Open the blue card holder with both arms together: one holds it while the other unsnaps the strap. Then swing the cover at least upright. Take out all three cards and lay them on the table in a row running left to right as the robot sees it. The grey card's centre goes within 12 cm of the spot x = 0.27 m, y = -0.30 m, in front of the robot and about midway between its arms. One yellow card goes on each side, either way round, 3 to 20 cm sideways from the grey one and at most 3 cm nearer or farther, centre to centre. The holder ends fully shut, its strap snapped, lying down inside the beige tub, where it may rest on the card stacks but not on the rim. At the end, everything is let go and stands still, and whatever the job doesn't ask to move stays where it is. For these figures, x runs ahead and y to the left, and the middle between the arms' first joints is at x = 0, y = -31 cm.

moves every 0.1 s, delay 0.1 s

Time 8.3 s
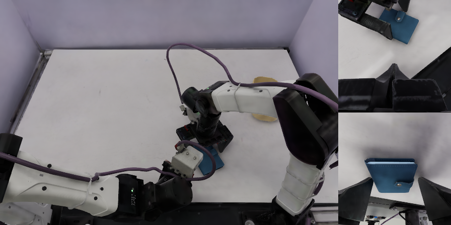C555 R528678334501600497590501544091 L510666312552551568580499440000

R516462514502495499500 L533497517505503499500
R512466523506498503492 L520493511504502499500
R511472524508501504492 L513491507503501498500
R506478516506501504484 L510490506503501498500
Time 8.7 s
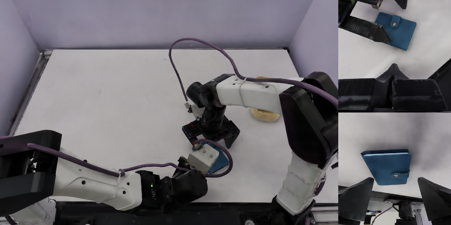C555 R533674337504600496589498545085 L516668315553551568578501438000

R501481511505500503484 L509490505502500497500
R498482508504499503484 L508491505502500498500
R497482508504499503488 L508491505502500497500
R496482508504499503492 L507492504
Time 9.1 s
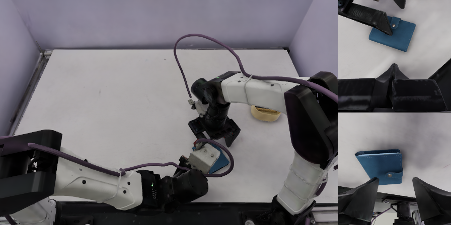C555 R534673338504600497590498545065 L517667316554550568578501437000

R496482508504499503500 L505494503
R496483507504500503500 L502497502
R498488505503500503500 L501499501
R500494502
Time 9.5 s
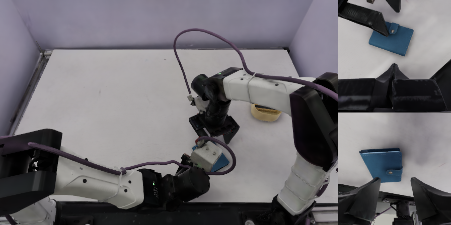C555 R533669340501600501589499545061 L518665317555548568578501437000

R500500499
R500502499
R499502500
R499503500
